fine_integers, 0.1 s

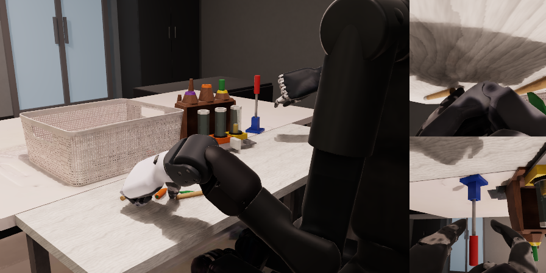R 440 -242 112, 77 -15 -62, 19 98 0, 28, tips 7 94 170, 8 145 179, -12 101 122, -23 102 122, -37 101 124. L 368 272 11, 29 -71 -63, 93 36 3, 34, tips 29 105 163, 31 162 168, 30 111 106, 50 114 101, 65 118 97. Camera -250 746 357, 69 -67 -28, -70 -72 0
44006,-24175,11155,2138,22252,-992,2822,678,9394,17037,801,14460,17941,-1225,10136,12205,-2310,10191,12153,-3697,10141,12359,36780,27164,1106,13325,19134,-5974,3350,2915,10494,16349,3079,16245,16788,3011,11124,10635,4955,11391,10104,6528,11764,9679

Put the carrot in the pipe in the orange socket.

44009,-24171,11177,2120,22234,-1003,3506,679,9407,17033,803,14424,17936,-1225,10136,12205,-2310,10191,12153,-3697,10141,12359,36777,27163,1108,13327,19127,-5955,2761,2915,10495,16349,3079,16253,16789,3011,11124,10634,4955,11391,10104,6528,11764,9679
